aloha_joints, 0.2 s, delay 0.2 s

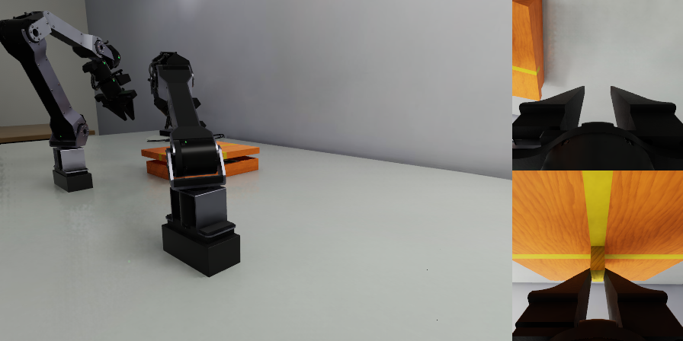R joints 63 152 138 -54 39 56, 361 177 99, 70 -2 -72, 1 100 -2, 14. L joints 36 61 47 -48 13 13, 230 407 171, 49 8 -87, -31 95 -9, 33. Camera -298 -708 260, 70 68 -23, 70 -72 0
[0.633, 1.061, 0.823, -0.843, 0.222, 0.229, 0.37, 1.101, 2.646, 2.415, -0.945, 0.675, 0.970, 0.16]

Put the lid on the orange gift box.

[0.633, 1.061, 0.823, -0.843, 0.222, 0.229, 0.39, 1.093, 2.743, 2.567, -1.037, 0.663, 0.976, 0.00]
